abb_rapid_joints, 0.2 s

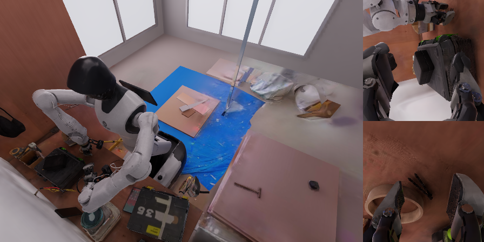R joints -138 73 96 -131 -43 -5 23, 236 -252 24, 3 -5 -100, 82 57 0, 53. L joints -16 -58 34 -75 95 22 78, 351 39 248, -55 -76 -35, 13 33 -93, 65. Camera 473 769 1278, -55 -34 -76, -53 85 0
T_ROB_R: MoveAbsJ [-138.0,73.1,96.2,-131.5,-42.6,-4.7,22.5], vmax, fine, tool0;
T_ROB_R: g_MoveTo 52.8;
T_ROB_L: MoveAbsJ [-16.2,-58.5,34.1,-75.3,95.0,22.4,77.6], vmax, fine, tool0;
T_ROB_L: g_MoveTo 65.0;

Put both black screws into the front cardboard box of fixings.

T_ROB_R: MoveAbsJ [-139.5,73.1,96.3,-130.7,-42.7,-4.2,22.8], vmax, fine, tool0;
T_ROB_R: g_MoveTo 51.6;
T_ROB_L: g_MoveTo 65.8;
